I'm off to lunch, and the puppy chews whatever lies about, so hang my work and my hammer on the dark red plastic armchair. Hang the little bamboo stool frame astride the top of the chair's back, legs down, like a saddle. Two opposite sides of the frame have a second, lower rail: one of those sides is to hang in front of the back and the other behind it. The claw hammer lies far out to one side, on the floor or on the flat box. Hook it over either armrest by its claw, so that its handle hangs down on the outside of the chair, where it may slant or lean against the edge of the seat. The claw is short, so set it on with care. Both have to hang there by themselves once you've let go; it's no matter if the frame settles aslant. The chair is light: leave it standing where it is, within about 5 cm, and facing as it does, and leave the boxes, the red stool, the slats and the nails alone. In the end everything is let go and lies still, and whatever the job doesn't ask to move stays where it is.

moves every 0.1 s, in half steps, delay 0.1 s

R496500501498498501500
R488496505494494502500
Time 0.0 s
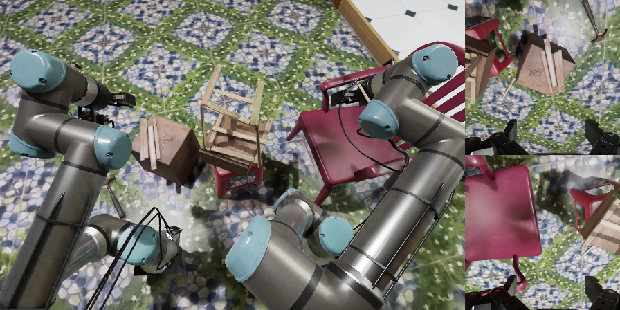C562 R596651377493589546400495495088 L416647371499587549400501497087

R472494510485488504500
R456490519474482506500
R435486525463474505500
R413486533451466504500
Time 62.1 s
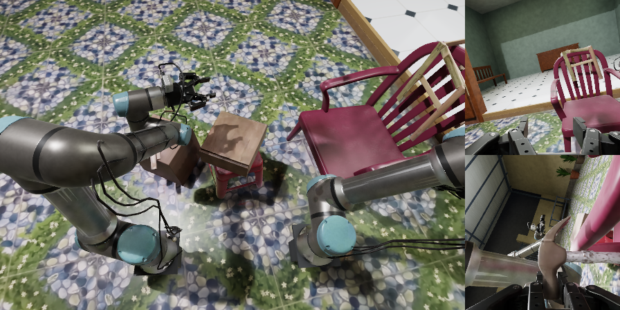C562 R671687324402492520497597524023 L488660405591513538534525409062

R499506506
R498506507
R499506508
R499506508
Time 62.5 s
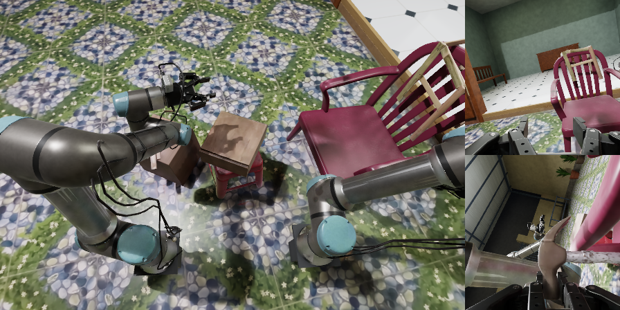C562 R671687325402492520497597524023 L488660405591513538534525409062

R499506506
R499506506
R499506506498502501490
R499504506
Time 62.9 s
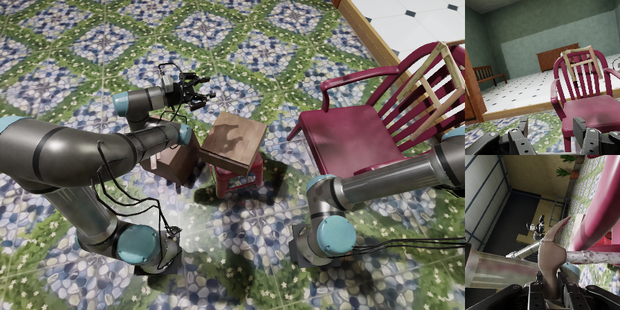C562 R671688326402492520497597524023 L488660405591513538534525409062

R499504506
R499504506
R499504506
R499506506
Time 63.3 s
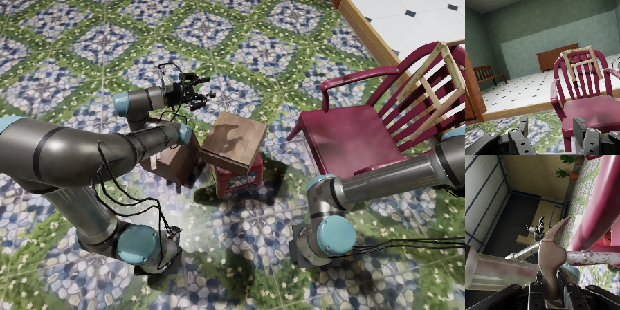C562 R670688327403491521497597524023 L488660405591513538534525409062

R498504504
R498506504
R498504504
R499504506
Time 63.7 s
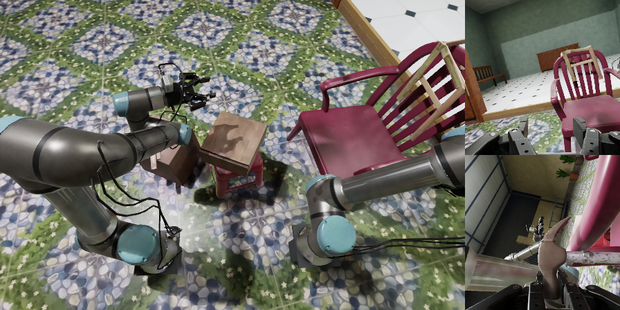C562 R670689328403491521497597524023 L488660405591513538534525409062

R499504506
R499506506
R499506506
R499506506
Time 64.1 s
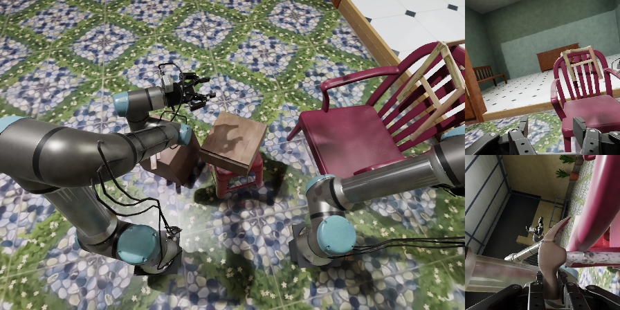C562 R670690328403491521497597524023 L488660405591513538534525409062

R499504506
R500506503
R500500500
hold
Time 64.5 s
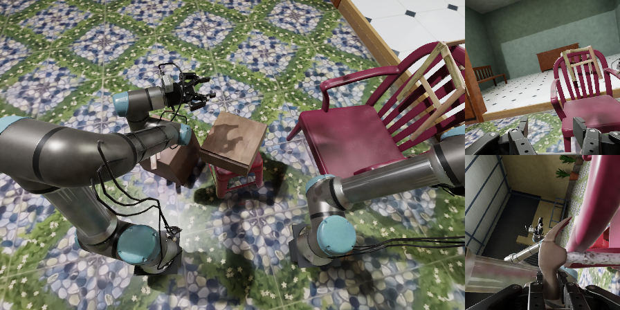C562 R670690329403491521497597524023 L488660405591513538534525409062

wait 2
R500500497
R500502497
R500504497
R500506497
R500508497
R502510499
R502510499
R502510499
R502510499
R502510499
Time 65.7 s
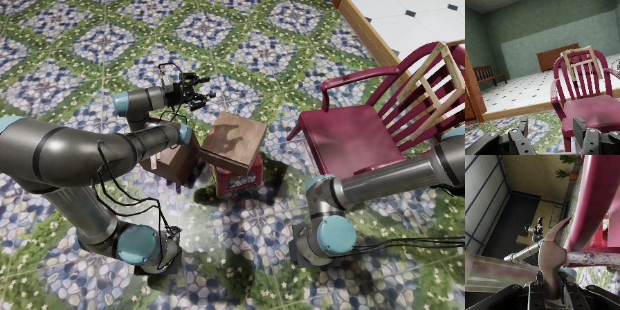C562 R670691329403491521497597524023 L488660405591513538534525409062

R500510500
R500510500
R500508500
R500506500
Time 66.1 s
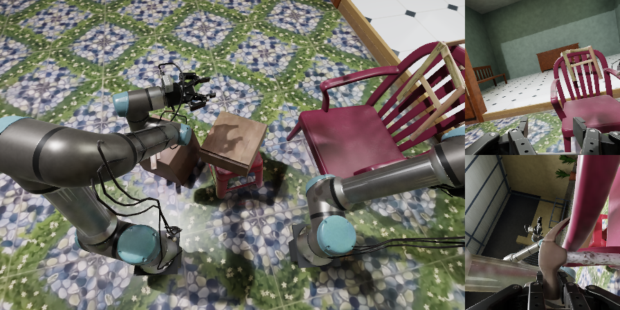C562 R670692329403491521497597524023 L488660405591513538534525409062

R500504500
hold
R500500500
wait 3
R500500500500500500526
R500500500500500500526
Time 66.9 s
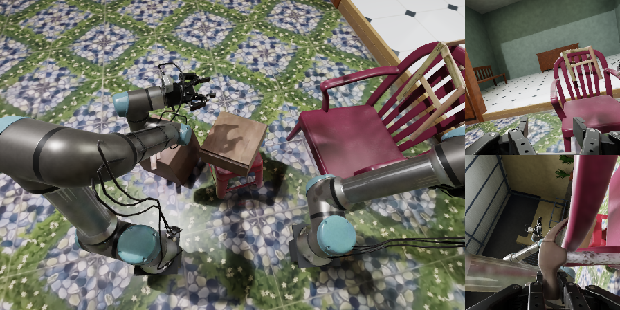C562 R670693329403491521497597524023 L488660405591513538534525409062

R502500499500500500526
R502500499500500500526
R512500498500500500525
R520500496500500500509
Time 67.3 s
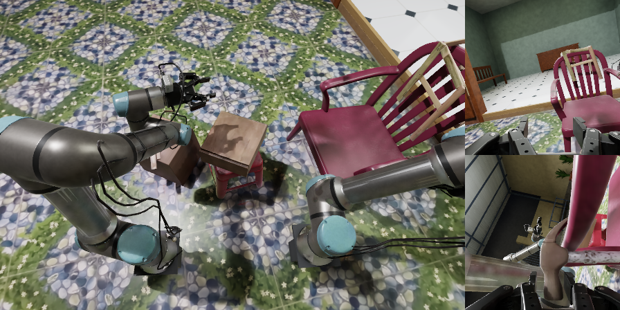C562 R670693329403491521497597524039 L488660405591513538534525409062

R530500493
R536502493
R539502491
R542502491
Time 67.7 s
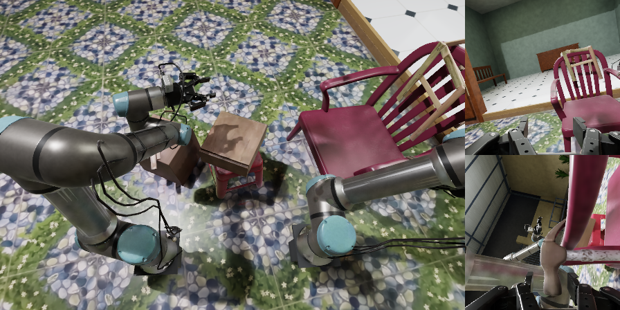C562 R673693328403492521497597524048 L488660405591513538534525409062

R542496491
R544490490
R544486490
R544482490
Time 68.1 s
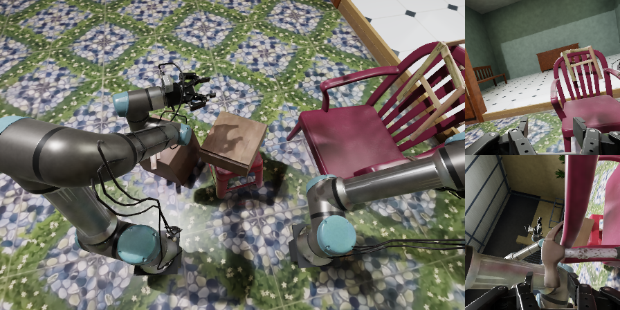C562 R678693327403492521497597524048 L488660405591513538534525409062

R542482491
R533484493
R558462488
R581438482
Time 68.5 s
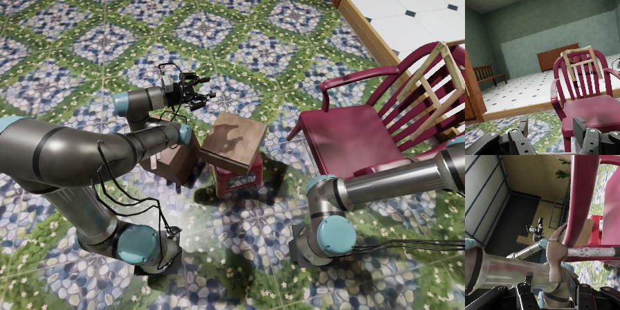C562 R683691326403492521497597524048 L488660405591513538534525409062

R572442484
R555454488
R533472493
R516486497
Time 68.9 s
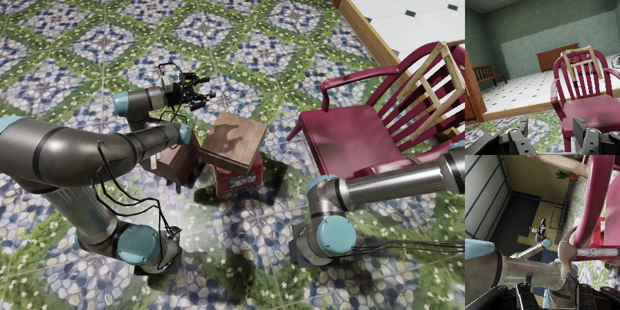C562 R692685324403492521497597524048 L488660405591513538534525409062

R507492499
hold
hold
hold
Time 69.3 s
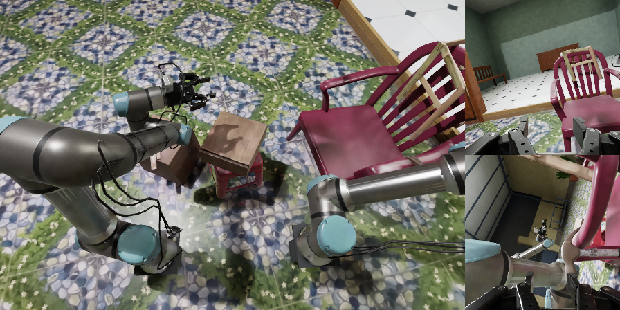C562 R693683324403491521497597524048 L488660405591513538534525409062

R497502500
R497504500
R497504500
hold
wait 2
